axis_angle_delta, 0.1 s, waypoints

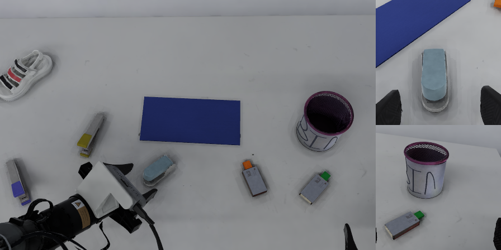R 175 -288 139, 96 4 -29, 7 -99 9, 88. L 283 97 54, 56 -63 -53, -74 -67 1, 59. Camera 1 8 868, 44 0 -90, -1 -100 0

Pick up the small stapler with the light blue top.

left position: 1.5 -0.8 -1.3; rotation: 0.98 -0.22 0.00 0.2; gripper: 5.8
